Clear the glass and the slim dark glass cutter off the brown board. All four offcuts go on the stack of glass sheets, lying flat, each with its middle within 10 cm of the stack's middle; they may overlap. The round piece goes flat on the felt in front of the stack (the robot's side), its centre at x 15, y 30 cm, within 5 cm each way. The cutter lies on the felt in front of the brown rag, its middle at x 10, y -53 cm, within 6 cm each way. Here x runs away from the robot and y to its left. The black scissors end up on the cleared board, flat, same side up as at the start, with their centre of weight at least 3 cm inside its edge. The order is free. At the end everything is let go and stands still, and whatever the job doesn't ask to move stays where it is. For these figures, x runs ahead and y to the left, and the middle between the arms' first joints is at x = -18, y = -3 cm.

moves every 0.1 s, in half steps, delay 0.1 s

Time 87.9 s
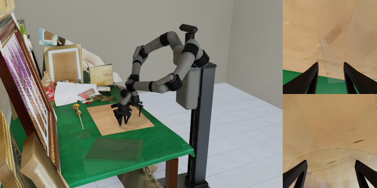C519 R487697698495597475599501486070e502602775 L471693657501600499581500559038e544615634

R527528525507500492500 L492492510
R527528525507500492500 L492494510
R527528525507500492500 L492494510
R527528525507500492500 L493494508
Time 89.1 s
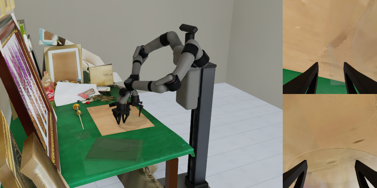C519 R487697698495597475599501486070e502602775 L468692658498600499577502564038e543616635

R527528525507500492500 L501526498500494500500
R527528527507500492500 L501520496
R527528525507500492500 L507520498
R527528525507500492500 L511518498501500496500
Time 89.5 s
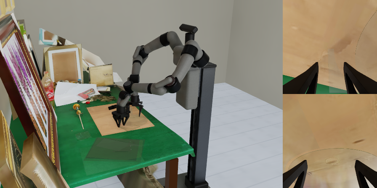C519 R487697698495597475599501486070e502602775 L468697658498600500574502567038e543619637

R527528525507500492500 L515518499
R525528524507500492500 L516518497500498494500
R527528525507500492500 L513516498
R527528525507500492500 L510510497
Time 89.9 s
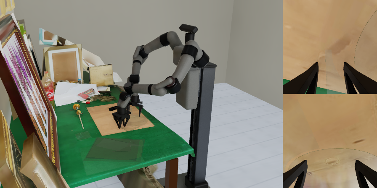C519 R487697698495597475599501486070e502602775 L469698658499600500574501567037e543620637

R527528525506500494500 L510510497
R527528525506500494500 L507510498
R527528525507500492500 L507510498
R525528526508500494500 L510510497
R525528526508500494500 L510510497
R527528525506498494500 L508510496
R527528527506500494500 L507510498501500498493
R527528525507500492500 L510510497501500498493
R527528525507500492500 L509512499501500498491
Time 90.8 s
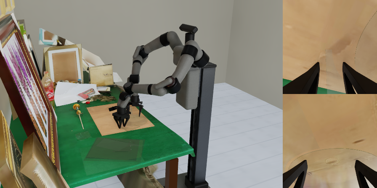C519 R487697698495597475599501486070e502602775 L469698658499600500574501567032e543620637

R527528525507500492500 L508510501501500498495
R527528525507500492500 L509510499501500498493
R527528527509500493500 L510510501501500496495
R527528525509500493500 L510510501501500496493
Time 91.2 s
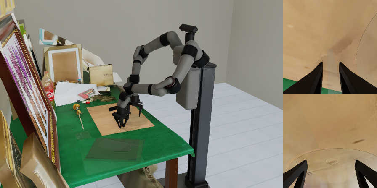C519 R487697698495597475599501486070e502602775 L468698657498600500574501567023e543620637

R525528526508498494500 L508510501
R525528526506500494500 L510510501501500496494
R527528527507500492500 L510510501
R527528525507500492500 L510510501501500496494
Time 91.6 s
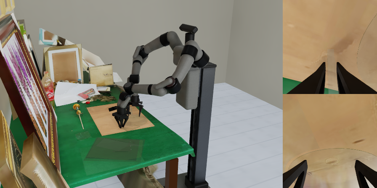C519 R487697698495597476599501486070e502602775 L468698657498600499574502567015e543620637

R527528525507500492500 L509510503
R527528525507500492500 L511510504
R527528525507500492500 L511510504
R527528525507500492500 L511510504
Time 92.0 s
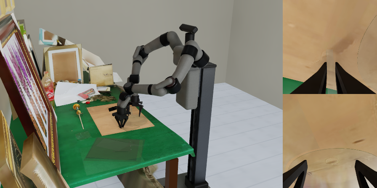C519 R487697698495597476599501486070e502602775 L468698657498600499574502567012e543620637

R527528525506500494500 L511510504501500496495
R527528525506500494500 L511510504501500496495
R527528527506500494500 L509510503
R527528527507500492500 L509510503501500496504
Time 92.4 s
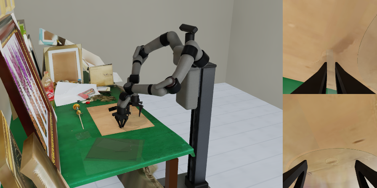C519 R487697698495597475599501486070e502602775 L468698657498600499574502567012e543620637

R527528525507500492500 L511510504
R527528525507500492500 L511510504
R527528527507500492500 L509510503
R527528525507500492500 L509510505
R527528525507500492500 L511510506
R527528525507500492500 L511510504
R527528525507500492500 L509510505
R527528527506500494500 L509510505
R527528525506500494500 L509510503
R527528525507500492500 L504498501501500498490
R527528525509500493500 L498484499500500500490
R527528525507498492500 L500466494
R525528526508500494500e498488489 L500448487
R522524523506500494500e498480489 L499446478499522502490
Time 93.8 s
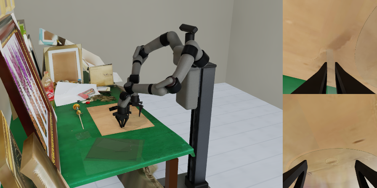C519 R487697698496597475599501486070e502601775 L470695656500600500574500568012e545617634

R513518524507500498500 L498456470497544503490
R509504512503500499500 L502468458495556502490
R504490501500500500500 L500472451493558502490
R503474503e501466498 L500474447492560504490
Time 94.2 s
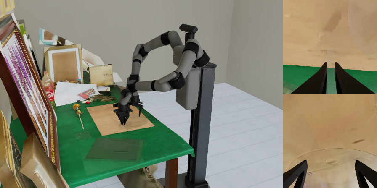C519 R487697698495597475599501486070e501598773 L472691651500600500591500542012e548610629

R504460508e502454501 L503478446494562504490
R497456501499524496500 L505482444495562502490
R493458495498548493500 L505486444493560502490
R497472503500566487500 L504488442493558502490
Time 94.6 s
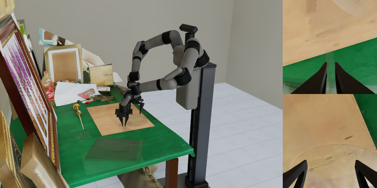C519 R488692700495597477596499474070e502594775 L473689643498600498600502498012e555603623

R506484508500574483500 L506488443493560502490
R504486506500578483500 L503486444493560502490
R501482503500578483500 L496482446494560504490
R499482502499576485500 L492480446495560507490
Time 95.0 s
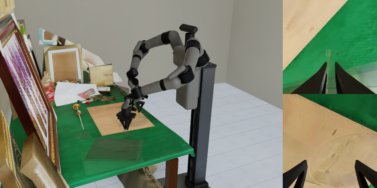C519 R489690702496598482569490428070e504593781 L477690634499600496589499455012e558600621

R499484502499576485500 L495482449496560505490
R501488503499578485500 L499486449495558502490
R503490503499576485500e516514531 L495486449496560505490
R505496504500558487500e514518526 L491490461498562506490
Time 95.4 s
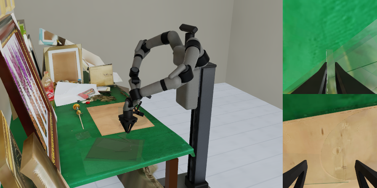C519 R489688703497599484518485403070e507593786 L479689622496600494562498421011e556599621

R505502504499542491500 L496496464497560503490
R502510501498520495500 L499506478498554499490
R499516496496506499500 L498510489500548500490
R498510493 L494518494501528503490
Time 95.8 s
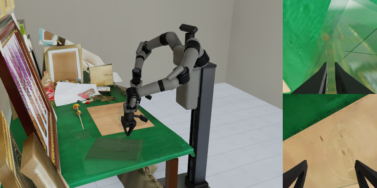C519 R490690705499599486492486401070e508596789 L480690614493600494525496403011e553602623

R497498490 L493528495501508503490
R497490486 L490522503
R495490485 L490512503
R495490485 L487498502501502503519
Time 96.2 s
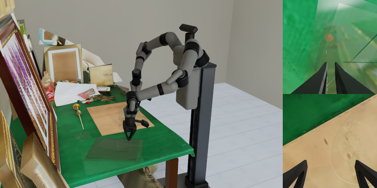C519 R490692706499599487491487401070e508597789 L481696614494600495517496402011e552606624

R495490485 L485492501499502502519
R496494492 L489490502499500502516
R498496495 L487490502
R499496496 L489490500
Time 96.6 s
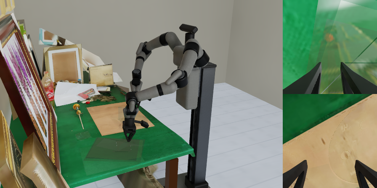C519 R490692705499599485491485401070e508598789 L481697614493600495517496402028e551607624

R499496497 L489488500
L491492501
L492492499
L496496501
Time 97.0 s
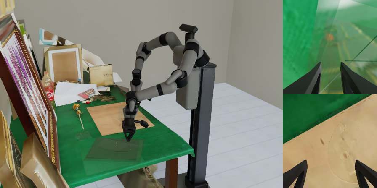C519 R490692705499599485491485402070e508598789 L480696614493600495517496402028e551607624

hold
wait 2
L501488498
L501474498
L502454518502504501509
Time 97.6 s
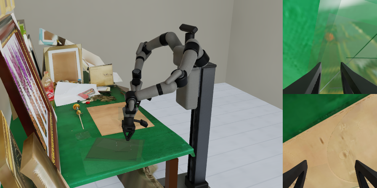C519 R490692705499599485491485402070e508597789 L479695614492600495518497402028e551606624

L505440538504508499509
L512458579508514496515
L517480606510518495511
L521496626515522495515
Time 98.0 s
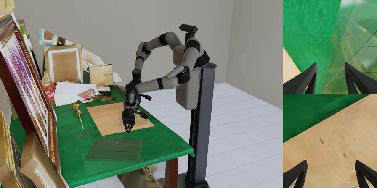C519 R490692705499599485491485402070e508597789 L480685625493600500512501401043e554600622

L521502626515522493510
L516504621513518494513
L513504624512518496509
L511514600511516498510
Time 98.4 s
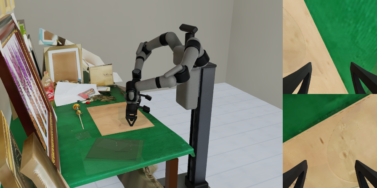C519 R490692705499599485491485402070e508597789 L485686653499599512497512401062e552601624

L509522569510514497506
L506528536505508498500
L506530519
L504520506
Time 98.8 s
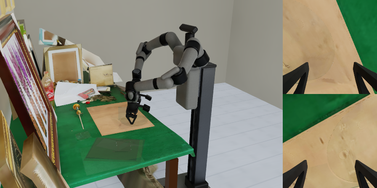C519 R490692705499599485491485402070e508597789 L486689661500599515491515402067e550604626

L506510502
L503504503
L501502503
L501502503
L503504503
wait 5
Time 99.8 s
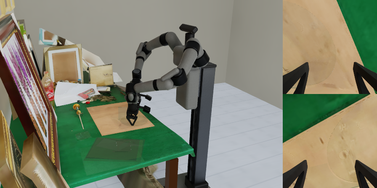C519 R490691705499599485491485402070e508598789 L486691662501599516491516402067e550605626

R499514497502498501476 L496512501500498500480
R496524494502498501476 L494524500500498500480
R496530494502500501466 L495528502502498501468
R499532497500500500481 L495524502502500501481
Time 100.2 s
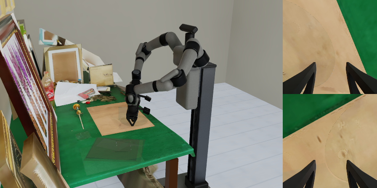C519 R489693704498599485492485401040e508599788 L486694662501599515491515402040e549607627

R503526499500500500490 L496516501502500501491
R501520503 L497510501
R507516505 L503510499
R509516510503500497500 L508510496498500499500
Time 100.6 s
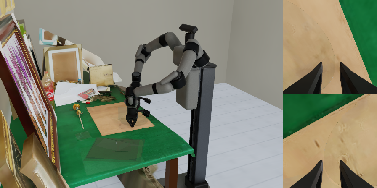C519 R488696703497599485492484402024e507601787 L485697662501599516491517402025e549610628

R507514509 L508510496
R506510508 L503508499
R506508506 L503508497
R507508505 L503506499
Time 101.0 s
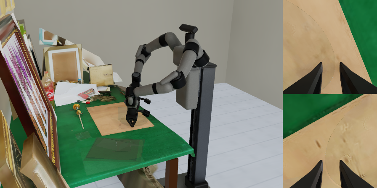C519 R488697704497599485492485402024e507602787 L485697662501599517491517402025e549610628

R507508505 L503506499
R507508505 L503508497
R505506504 L503506497
R505504504 L503508497
R505504504 L503506497
R503504503 L503506497
R505504504 L503506497
R503502503 L503504503
R503502503 L502502505
R503502503 L504504508
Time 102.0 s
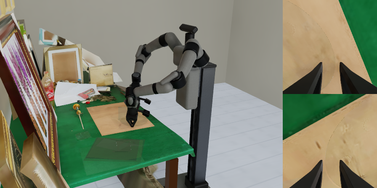C519 R488697703497599485492485402024e507602787 L485697662501599516492516402025e549610628

R503502503 L503504510
R503502503 L504504512
R503502503 L503504514
R503502503 L504504518
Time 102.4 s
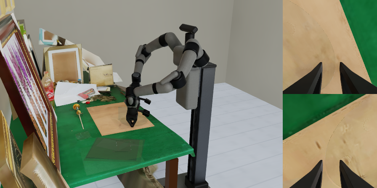C519 R488697703497599485492485402024e507602787 L485697662501599515492515401026e549609628

R503502503 L503502520
R503502503 L504502525
R503502503 L503504527
R501500496498500499500 L504502536507502498500
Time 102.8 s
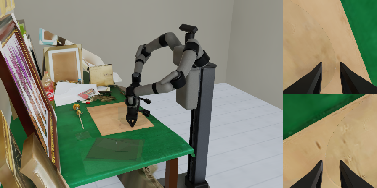C519 R488697703497599485492485402024e507602787 L485697662501599514493514401026e549609628

R501500490 L506502543511504498500
R501496479496498501500 L504500548513504498500
R500492470493498502500 L505500538511502498500
R499486468491498501500 L504494537511502500500
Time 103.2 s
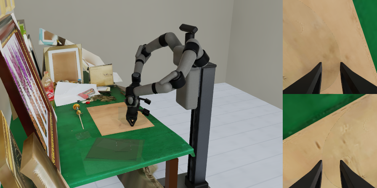C519 R488697703497599485492485401026e507602787 L485697665501599516492516402027e548610628

R500482466489498500500 L504488537511502500500
R501472467491498501500 L505478534511502500500
R502462465491498501500 L507468532509502499500
R515456440491492501500 L524464504509498499500
